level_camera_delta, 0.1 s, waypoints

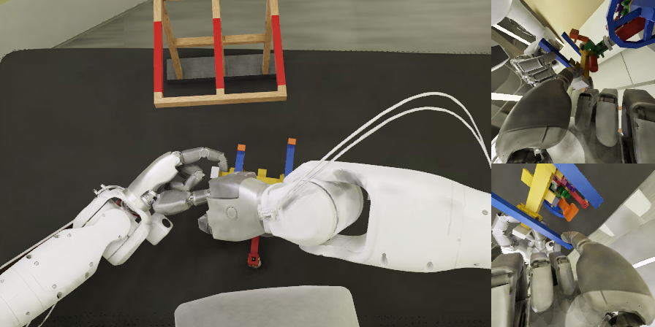R -23 771 172, -7 96 27, 96 13 -24, 9, tips -44 -83 192, -43 -98 193, -28 -73 100, -8 -77 94, 10 -85 84. L -37 788 242, 100 2 -8, 8 2 100, 14, tips -45 82 191, -45 104 190, -28 77 99, -7 79 94, 11 85 83. Camera 1015, 0 95 32, 100 0 0

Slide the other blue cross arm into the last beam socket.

R500500504501501500491t500501500i500500500m500500500 L500500499500500500486t500499500m500500500r500500500
